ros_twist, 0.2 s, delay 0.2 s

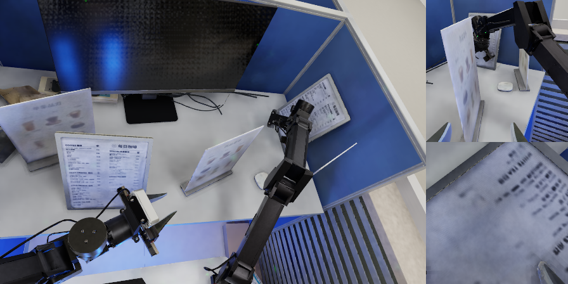R 534 -702 91, 42 -58 -70, 74 -23 63, 87. L 186 -113 257, 42 -91 -3, -91 -42 1, 45. Camera 10 -7 878, 46 -33 -82, -15 -94 30

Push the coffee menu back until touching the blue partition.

right_twist: {linear: {x: 0.016, y: 0.038, z: -0.007}, angular: {x: 0.10, y: -0.02, z: 0.13}}
right_gripper: {position: 0.088}
left_twist: {linear: {x: 0.000, y: 0.000, z: 0.000}, angular: {x: 0.00, y: 0.00, z: 0.00}}
left_gripper: {position: 0.046}
